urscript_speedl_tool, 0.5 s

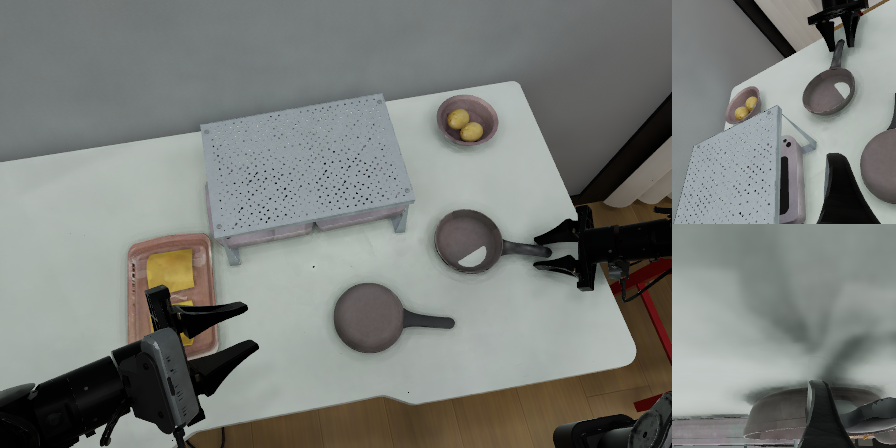R 359 832 330, -70 70 14, -17 2 -98, 41. L -103 549 130, 81 34 47, 20 60 -78, 39. Camera 859, 0 91 42, 100 0 0

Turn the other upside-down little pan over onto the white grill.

speedl(in_tool([-0.005, 0.003, -0.059, -0.04, 0.05, -0.10]), a=5) # right
rq_move(147) # right
speedl(in_tool([0.002, -0.001, -0.001, 0.00, -0.02, 0.00]), a=5) # left
rq_move(153) # left
